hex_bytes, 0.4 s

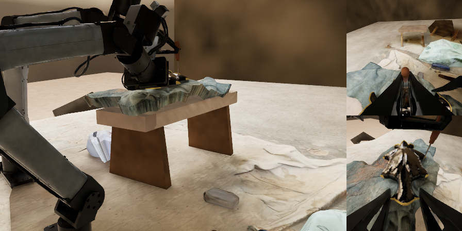R -50 110 777, 20 47 86, 98 -10 -17, 57. L 5 22 853, 92 34 -21, -24 5 -97, 13. Camera 415, 0 24 97, 100 0 0

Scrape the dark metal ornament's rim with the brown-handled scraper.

7FD805802800800800D598547518948968057CFFFF
